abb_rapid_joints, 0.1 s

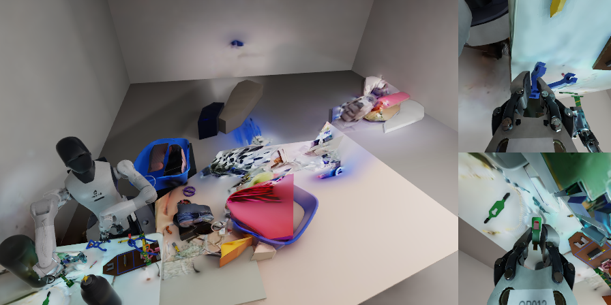R joints -145 92 77 -66 -98 30 -75, 450 -316 200, -31 -11 -95, -42 91 3, 15. L joints 20 -71 0 -108 -159 7 66, 281 -72 107, -2 -33 -94, 100 -6 0, 10. Camera 1532 217 1658, -66 42 -62, 53 85 0
T_ROB_R: MoveAbsJ [-144.9,91.7,77.5,-65.7,-98.4,29.6,-74.8], vmax, fine, tool0;
T_ROB_R: g_MoveTo 14.7;
T_ROB_L: MoveAbsJ [20.4,-71.4,0.3,-107.6,-159.2,6.6,65.6], vmax, fine, tool0;
T_ROB_L: g_MoveTo 10.0;

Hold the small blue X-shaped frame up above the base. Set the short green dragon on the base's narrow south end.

T_ROB_R: MoveAbsJ [-140.6,88.8,77.8,-66.8,-89.7,20.4,-74.1], vmax, fine, tool0;
T_ROB_R: g_MoveTo 0.0;
T_ROB_L: g_MoveTo 0.0;
